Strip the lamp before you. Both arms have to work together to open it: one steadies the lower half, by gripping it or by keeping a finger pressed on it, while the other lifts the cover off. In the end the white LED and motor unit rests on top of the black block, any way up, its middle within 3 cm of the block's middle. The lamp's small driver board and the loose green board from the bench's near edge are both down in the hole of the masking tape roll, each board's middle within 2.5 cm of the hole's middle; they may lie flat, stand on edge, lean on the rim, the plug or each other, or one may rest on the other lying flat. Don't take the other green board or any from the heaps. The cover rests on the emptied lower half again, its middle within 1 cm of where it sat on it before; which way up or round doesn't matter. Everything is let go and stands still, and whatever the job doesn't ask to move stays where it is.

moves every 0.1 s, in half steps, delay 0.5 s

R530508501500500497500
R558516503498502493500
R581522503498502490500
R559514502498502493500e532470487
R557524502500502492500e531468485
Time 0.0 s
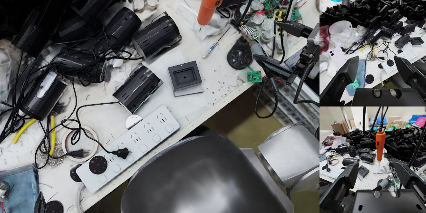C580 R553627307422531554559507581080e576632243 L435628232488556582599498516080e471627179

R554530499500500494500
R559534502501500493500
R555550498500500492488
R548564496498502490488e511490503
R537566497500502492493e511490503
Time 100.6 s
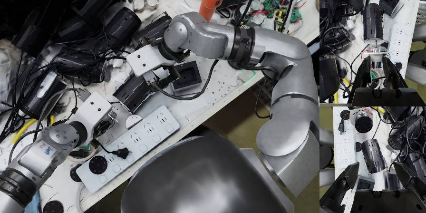C580 R491658297450583476450496587079e558616293 L470662273537585537573498432025e440593222

R521480504497508509500 L523488519500506503500
R526478505497510509500e534502482 L522488521500506503500
R526478505496510510500e534502480 L520488522500506503500
R524476509499510510500 L517488525500506503500
R527476509499510510500 L520488525500506503500
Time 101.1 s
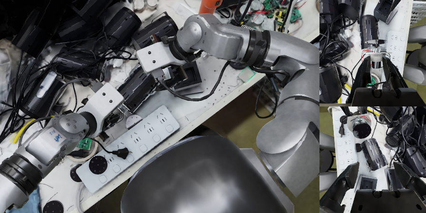C580 R494656298445580478458496590079e564616290 L477659276539586533568497427025e441592228

R520478505497506509500 L515490522500504503500
R520480505497506509500 L513492521500504503500
R524480507499506507500 L513494521500506503500
R528480505499508507500 L515496522500508503500
R528478505497508509500 L515496522500508503500
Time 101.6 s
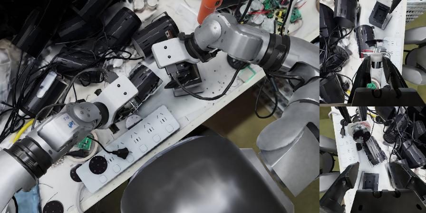C580 R501654299439577481465496594079e570615287 L483657280540587530563498422025e443591234

R527476507497508509500 L515496525501508504500
R527476507497508509500 L513494527501506504500
R527476507499508507500 L513494527501506504500
R526478505499506507500 L512496525501506504500
R526478508499506507500 L512498525501506504500
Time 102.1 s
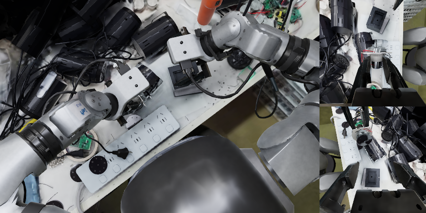C580 R507651300435574483471497596079e577613283 L488657283541588525558496418025e446592240

R527480507497506509500 L512500525504504504500
R531480508497508509500 L513500524504504504500
R531478508499508507500 L512502525503504503500
R530478509499508507500 L513504524501504504500
R528478511499508507500 L513504524503504503500
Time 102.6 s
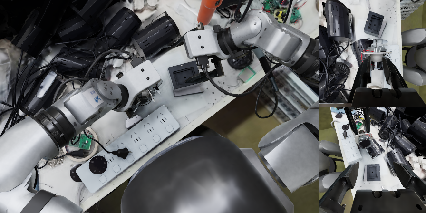C580 R513648302431571486477497597079e582610278 L493658286542588521552496415025e450592246

R530478509499508507500 L513504524503504503500
R528480508497508506500 L512504522
R519484507499504504500e508502486 L507500518
R517484505499504504500e507502487 L505502515
R520488505499506504500 L507504515
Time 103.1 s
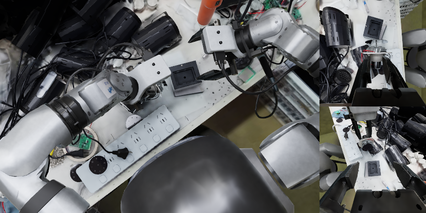C580 R520645303427568489483498599079e586608274 L498660290541589519548496412025e454593250

R526490505499506501500 L510506515
R521488507500506503500 L509506517
R520488505499506504500 L507504515
R518488504499506504500 L506504514
R517490503497504503500 L505502515
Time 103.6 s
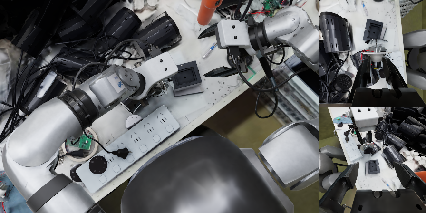C580 R525643304424565491488499599079e588608270 L501661291542589518546496411025e457595253

R514490503497504503500 L503502514
R513492501 L504502513
R513492501 L503502511
R513492501497502503500 L503502511
R511492500 L500500511
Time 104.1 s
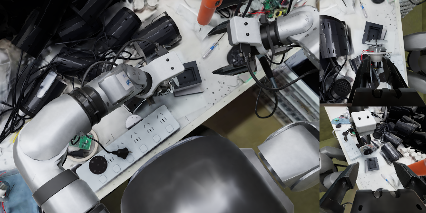C580 R529641305423563494491499600079e590607267 L504663293542589518546496411025e460597255

R511494500497504503500 L500500511
R511494500 L500500511
R510494501 L502500510
R510494501497502503500 L502500510
R511494500 L502500510
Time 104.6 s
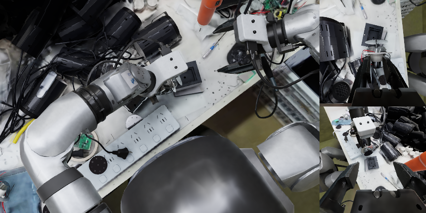C580 R531640306422562495493499600079e590607266 L505665294542589518546496411025e461598256

R510494498497504503500 L503500511
R510494498 L502500513
R508492500497504503500 L500500511
R508492500 L499500510
R507494498 L500500508
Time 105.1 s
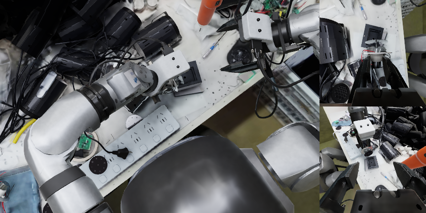C580 R533639306421561496494500600079e591607265 L506665294542589518546496411025e463599256

R507496498 L497498509
R504496499 L497498509
R504498499 L494496509
L494496509
L496496507
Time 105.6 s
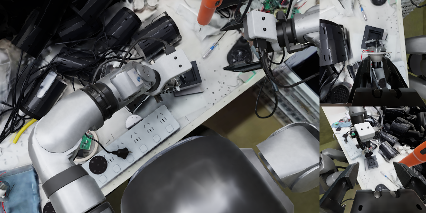C580 R534639306421561497496500600079e591607264 L507666295542589518546496411025e463599257

L494496509
L494496509
L496496507
L494496509
L496496507
L494496509
L496496507
L496496507
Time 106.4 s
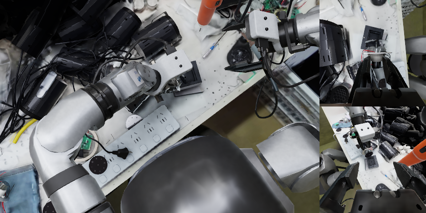C580 R535639306420560497497501600079e591607264 L508666295542589518546496412025e464600257

L496496507
L496496507
L496496507
L494496509
L496496507
L496496507
L496496507
L496496507
L496496507
L496496507
L497498506
L497498506
L497498503
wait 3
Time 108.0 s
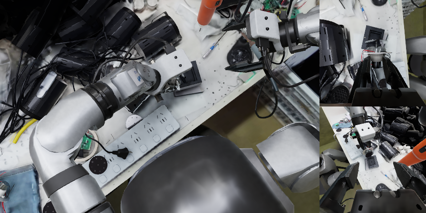C580 R535638306420560497497501600079e591607264 L507666295541589519547497412025e464600257

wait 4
L510502507
L520506514
L524508521
L519508518
L519508515
L517510514
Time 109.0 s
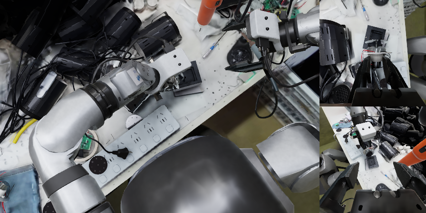C580 R535638306420560497497501600079e591607264 L507666296541589520547498412025e465600257

L519510512
L516510512
L514510511
L511512508
L507514507
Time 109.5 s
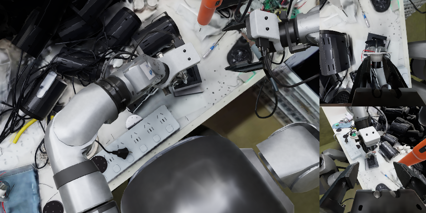C580 R535638306420560497497501600079e591607264 L513667300541589520546499411025e470601260

L506516506
L504516504
L503516503
L501514501
L500516500
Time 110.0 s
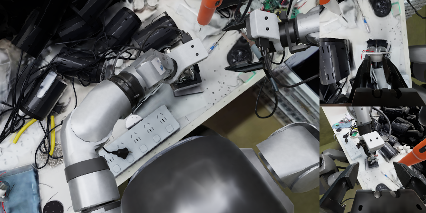C580 R535638306420560497497501600079e591607264 L517668303541589520547498412025e475603261

L499516499
L497516497
L496516496
L496516496
L499518496
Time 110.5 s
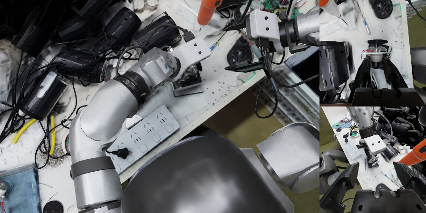C580 R535638306420560497497501600079e591607264 L518670304541589520547498412025e477605261

L499514496
L497514497
L496514496
L496518496
L497518494
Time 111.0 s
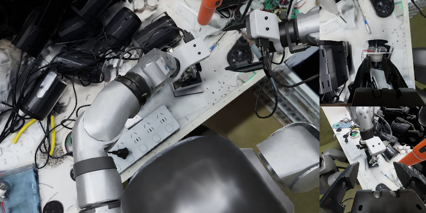C580 R535638306420560497497501600079e591607264 L518672304541589521547498412025e478606261

L497518494
L497518492
L494516492496500504500
L494516489496500504516
L494516489496500504516
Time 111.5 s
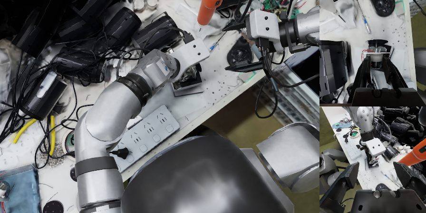C580 R535638306420560497497501600079e591607264 L518673304542588521547498412025e479607261

L496514490494500503510
L497510492
L496510493
L496510493
L494510494
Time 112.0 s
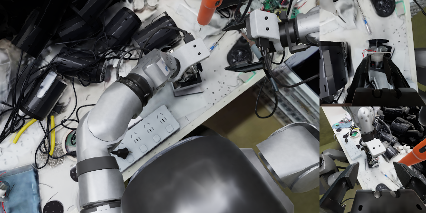C580 R535638306420560497497501600079e591607264 L518673304542588521547498412038e479607261

L494510494
L494510494
L496510493
L496510493
L497508494
L499506496
L499506496
L499506496
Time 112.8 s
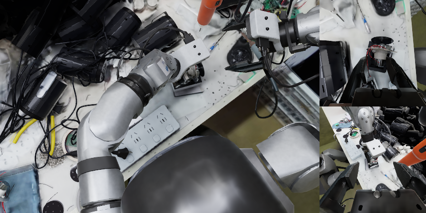C580 R535638306420560497497501600079e591607264 L518674304542589519547497412039e479608261

L497506497
L496506496
L497506497
L497504497
L497504497
L500504497
L499504499
L499504499
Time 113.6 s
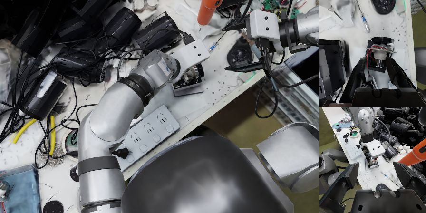C580 R535638306420560497497501600079e591607264 L518674304541589519547497412039e480608261

L499504499
L499504499
L499504496
L500502497
L500502497
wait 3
L489476492
L476448485
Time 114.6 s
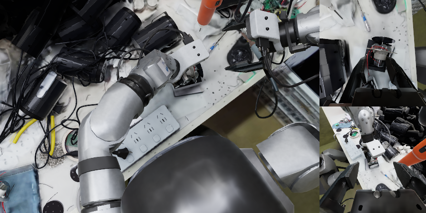C580 R535638306420560497497501600079e591607264 L518674304541589519547497412039e479607261

L464426477
L473420465499504496500
L463418461
L457416458
L477446469
L498474482
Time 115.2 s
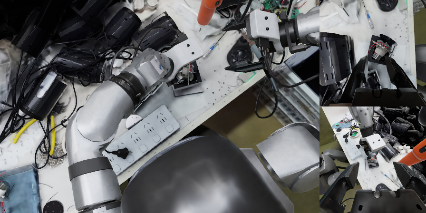C580 R535638306420560497497501600079e591607264 L512667303539590521548499412039e473602260

L514492491
L508492500
L507492501
L507492501
L506492503
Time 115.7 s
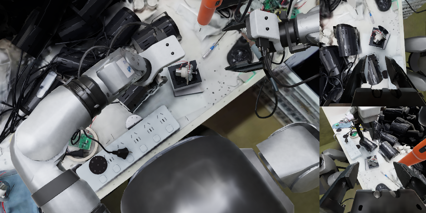C580 R535638306420560497497501600079e591607264 L503655296539590519547498412039e461591255

L506492503
L507492504
L506492503
L506492503
L506492503
L506492503
L506492503
L506492503
L506492503
L506492503
L506492503
L504494501
L503496503
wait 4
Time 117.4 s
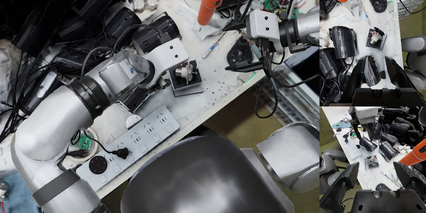C580 R535638306420560497497501600079e591607264 L504654296540589519546498411039e461591256

hold
hold
hold
hold
hold
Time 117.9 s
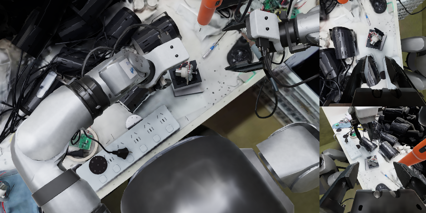C580 R535638306420560497497501600079e591607264 L504654296541589519546498411039e462591256

hold
hold
hold
hold
hold
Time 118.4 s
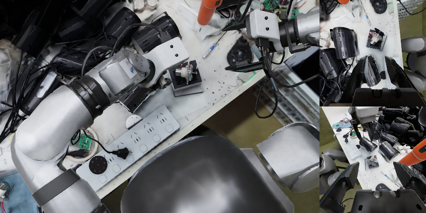C580 R535638306420560497497501600079e591607264 L504654296541589519547498412039e462591256

hold
hold
hold
hold
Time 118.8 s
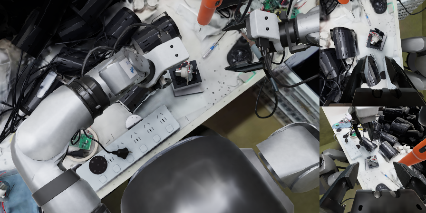C580 R535638306420560497497501600079e591607264 L504654296541589519547498412039e462591256

hold
hold
hold
hold
hold
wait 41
done
